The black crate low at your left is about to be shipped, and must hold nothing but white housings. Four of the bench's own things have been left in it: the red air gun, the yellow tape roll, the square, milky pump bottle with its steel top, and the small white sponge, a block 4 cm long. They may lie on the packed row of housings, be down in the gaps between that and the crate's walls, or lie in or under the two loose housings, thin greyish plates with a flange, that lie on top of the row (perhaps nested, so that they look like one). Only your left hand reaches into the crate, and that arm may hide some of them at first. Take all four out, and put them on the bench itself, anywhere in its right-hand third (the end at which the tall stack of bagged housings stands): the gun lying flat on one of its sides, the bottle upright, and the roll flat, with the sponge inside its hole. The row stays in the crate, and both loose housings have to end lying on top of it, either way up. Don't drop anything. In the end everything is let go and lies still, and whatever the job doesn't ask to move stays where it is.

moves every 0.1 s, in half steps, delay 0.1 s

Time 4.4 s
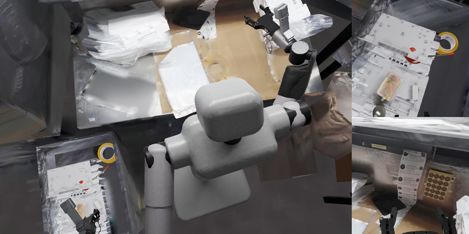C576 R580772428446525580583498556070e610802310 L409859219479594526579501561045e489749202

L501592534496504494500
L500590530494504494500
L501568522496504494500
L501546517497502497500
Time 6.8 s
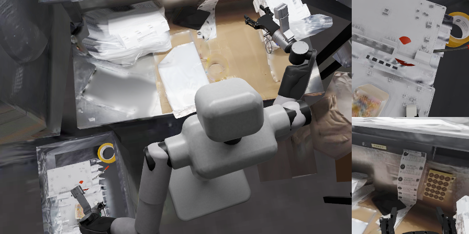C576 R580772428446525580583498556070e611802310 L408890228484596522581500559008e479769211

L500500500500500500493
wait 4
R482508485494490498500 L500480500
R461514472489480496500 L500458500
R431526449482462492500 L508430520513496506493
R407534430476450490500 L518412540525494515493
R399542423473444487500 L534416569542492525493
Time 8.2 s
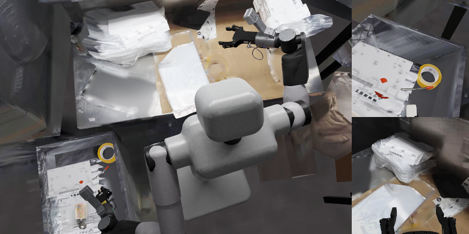C576 R545784400416550522533514593070e628793324 L417863253460569560576489564008e505764209

R404546415494456481500 L545430604550490490493e532484500
R401540407501458484500 L545428604546492469493e499468483
R403538408505462485500 L551432600539498454493
R402536403509464486500e478488552 L549430603529510453493
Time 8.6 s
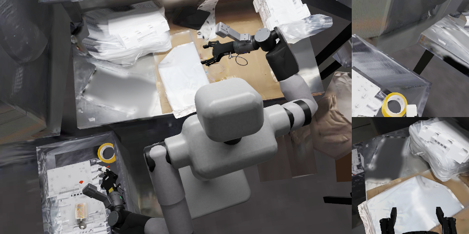C576 R526794382421561498507513599070e630788334 L426849273466554577565454560008e508762208

R400536403511464487500e469488555 L549432605524518455493
R403538401512466489495 L551434606507532467493e434472476
R401536405513468494495 L553438605496542475493e419476477
R400536403510472501500 L561444605485556489493
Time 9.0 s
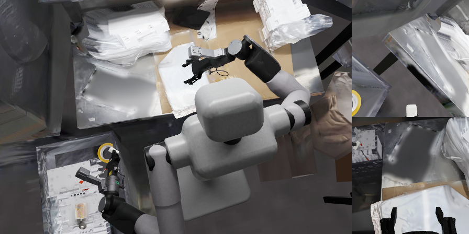C576 R506802363427567486485505599067e622789341 L437837295497554584559433545008e497758205

R399538404508476507500 L559446605477566499493
R398540402506480515500 L557450600475568504493
R398542402506484519500 L553450598477566505493
R401546399504486525500 L538462574484550505493
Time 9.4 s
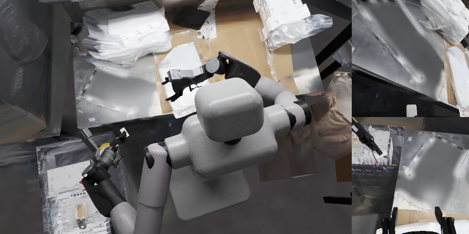C576 R486809346423561481472495596066e610794337 L449829313533568566574438527008e474757207

R402546397502488530500 L524470555492536506493
R408548403500490530500 L512488525495516502493
R413548407499492527500 L505494510
R435538431499494521500 Le479470499
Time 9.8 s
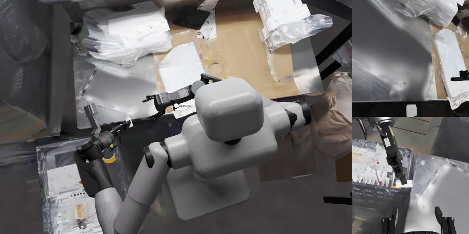C576 R466817328413543477468484593066e603800327 L451825320540572557579442517008e460757212

R456528449497494514500 Le475464498
R478514478500498506500 L502502494
R494508492
R501502498 L501498503
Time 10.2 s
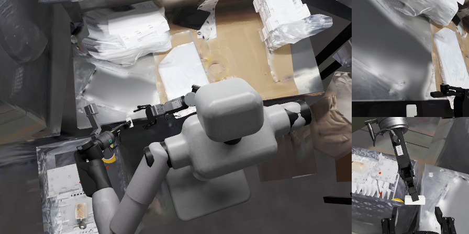C576 R461820322411538475467483593066e599802322 L452825320541572557579441518008e458754212

L499498502
hold
hold
hold
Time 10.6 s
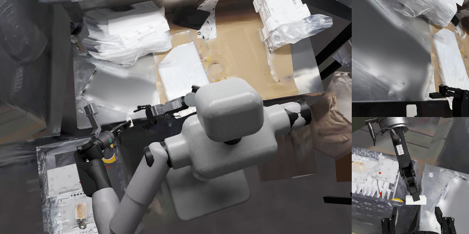C576 R461820322411538475467483593066e599802322 L452825320541571557579441517008e458754212

hold
hold
R487506495
R473512493
R463514490
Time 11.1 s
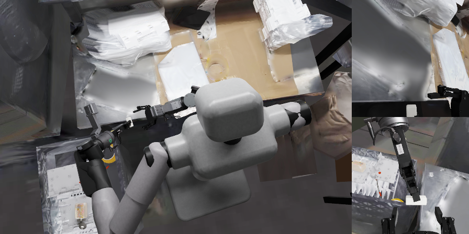C576 R459822321411538475467483593066e597802322 L452825320541571557579441517008e457754212

R462514493
R464514494
R466512495
R478506497500500500460e482496515
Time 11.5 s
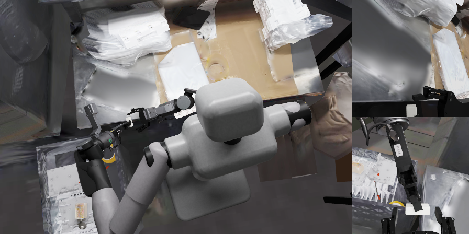C576 R452825319411538475467483593066e591802322 L452825320541571557579441517008e457754212

R492500499500500500460e494496517
R499500502503500499460
R500502500500500500465
R500502500500498500467
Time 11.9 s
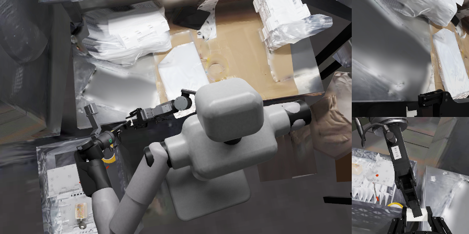C576 R450825319411538476467482593034e590801323 L452825320541571557579441517008e457753212

R500502500500498500467
R500502500500500500467
hold
hold
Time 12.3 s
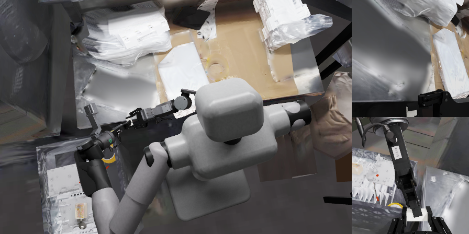C576 R450825319411538475467482593034e590801323 L452825320541571557579441517008e457753212

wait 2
L500500500500500500534
L500500500500500500534
L500500500500500500526
L500500500500500500508
hold
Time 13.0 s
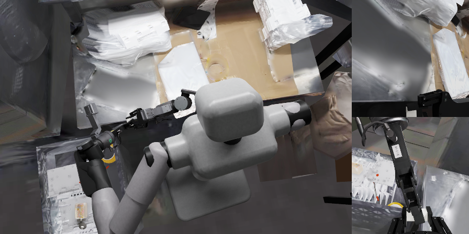C576 R451825319411538475467483593034e590801323 L452825320541571557579441517040e458753211

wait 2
L491484489
L481468475
R521490507 L461486440502494507500
R542482512 L446508416501488515500
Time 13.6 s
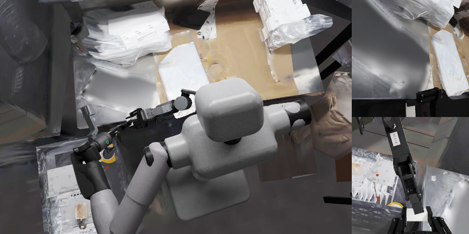C576 R452824319411538475467482593034e593801324 L448821316539571559580443516040e462750209

R576488537497506490490e570496518 L440542397500480519506
R602498554496512482490e586492514 L439560395502476524506e602502467
R618502570499516478490 L441570389500480523507e594518479
R620502568497518478490 L442566398501486522505
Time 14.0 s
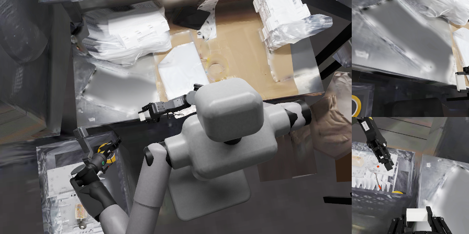C576 R470823329414547481472488595034e606800326 L434831295518575563587457526046e475747203

R622502569497518478490 L440564397493500521506
R622502569497518478490 L442564391487508521500e510514501
R624502570498518476490 L438562390480520521505e489518507
R624502570498516476490 L434556395481526519500
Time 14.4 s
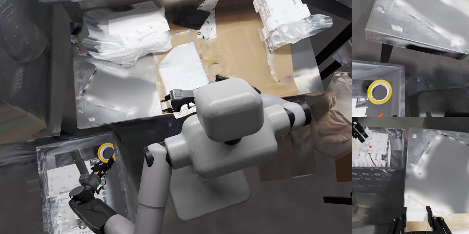C576 R495824342421560490483494598034e623794326 L422844274509582556594474522053e477748203

R623502572497516478490 L430552396476534519505
R625504574498518476490e570458492 L434556391472536520500
R625506572498518476490e566456491 L436558390469528517506e456514517
R623504572500518477490 L439558388468520512500e464522519
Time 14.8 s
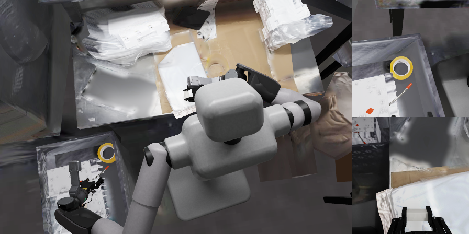C576 R519825356431572496494499600034e638786327 L408854252508593537600491502058e468749205

R626504570498518476490 L435556400470506509507
R624504570498518476490 L436556398468496508505
R625504572498518476490 L440556403468486506507
R625504572498518476490 L445554407469482504505
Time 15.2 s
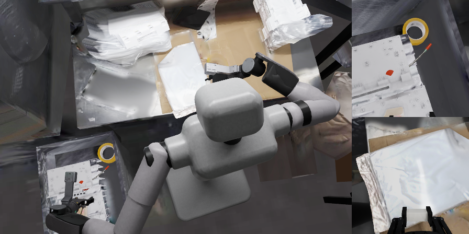C576 R543826369443582502506502600034e649775327 L396865231502599516600497504066e460753210

R629506574498520474490 L457540433475486504505
R628506571496518473490 L471528454484490503500
R628504571496518475490 L488514479494494500500
R627502575498520476490 L496506492
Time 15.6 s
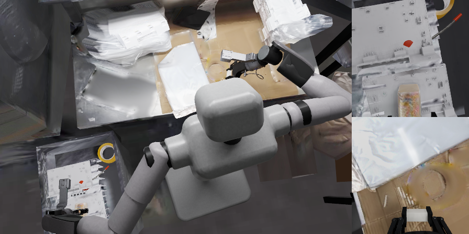C576 R568827383459591506519502598034e656763328 L389871221499600504599500512070e455756214

R627504573498518476490
R626504570496518475490
R595524556498514480490
R562548540500510487490
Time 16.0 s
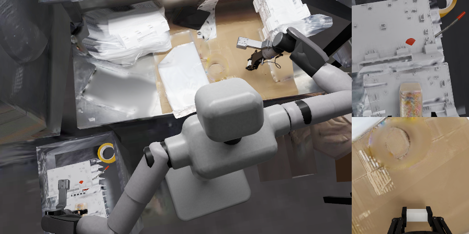C576 R592829396475597508530500595034e659755330 L389871220499600504599500512070e455756214

R526552515499504496490
R506542506
R499522502
R500508500
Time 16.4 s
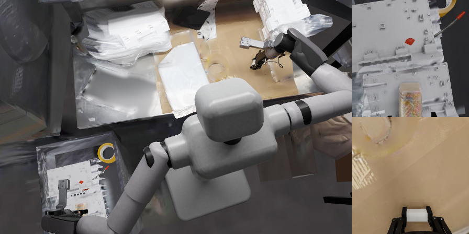C576 R595838397477597507531500595034e658757330 L389872220500600504599500512070e455757215

R501498503
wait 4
R499498502500500500525 L499514502
R499500502500500500525 L499526502
R504478499500500500521 L497534503
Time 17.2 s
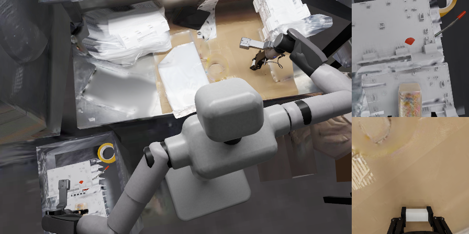C576 R595837398477597508532500595052e659756330 L389874220500600504599500513070e454758216

R510460497500500500505 L497536503
R513450498 L497538503
R515454494 L497538503
R510474495 L497534503
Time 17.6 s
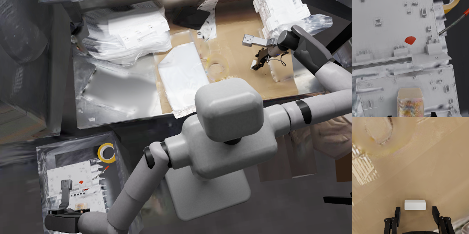C576 R597829397476597508532500595057e660752330 L389881220500600504599499512070e453763220

R505494498 L496532505
R499502496 L497518503499502502460
L497506503499502502460
L500500500500500500460
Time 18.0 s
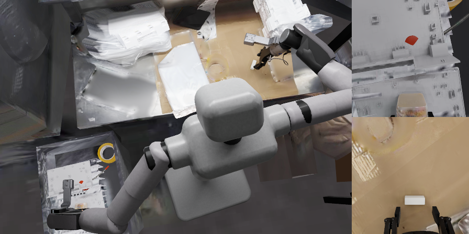C576 R597828397477597508532500595057e661749330 L389885221499600503599500512048e452767223

L500500500500500500460
L500500500500500500460
L500500500500500500460
hold
